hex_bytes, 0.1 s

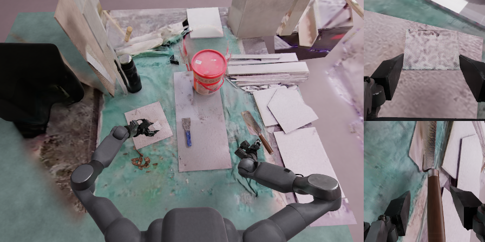R 439 1285 456, 42 60 68, 47 -78 41, 51. L -205 1317 583, 59 67 45, 60 1 -80, 64. Camera 1383, -2 90 43, 100 2 0

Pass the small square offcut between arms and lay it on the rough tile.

7D48288417A57C17F96DE7D37937E481C8057EBBCE
